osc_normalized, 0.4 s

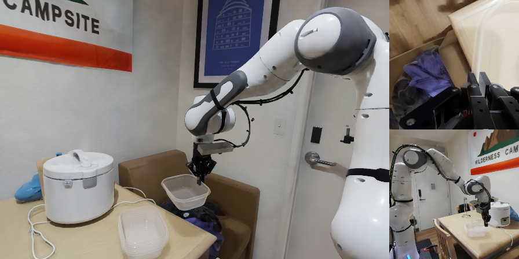R 522 -190 203, -1 -3 -100, 42 91 -3, 10. Camera 86 462 548, 59 -79 -17, -79 -60 7

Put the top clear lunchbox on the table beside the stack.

[-0.025, -0.073, -0.269, 0.009, 0.002, 0.005, 1.00]
